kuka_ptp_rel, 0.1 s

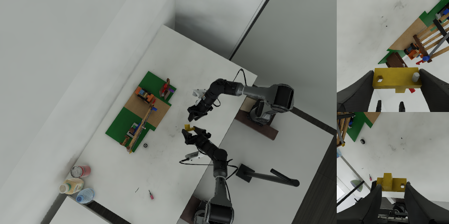R joints 13 88 -56 51 55 24, 281 -90 154, 10 66 -74, -61 -54 -57, 30. L joints -71 100 -55 78 41 104, 269 -35 120, 77 -24 -59, 59 63 51, 60. Camera 291 131 1440, 8 -14 -99, -86 -50 0

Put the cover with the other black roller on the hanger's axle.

R: PTP_REL {A1 -0.01, A2 -0.16, A3 0.21, A4 0.04, A5 -0.24, A6 -0.26}
R: GRIP(30.0)
L: PTP_REL {A1 -0.16, A2 -0.28, A3 0.40, A4 0.60, A5 -0.30, A6 0.18}
L: GRIP(19.4)
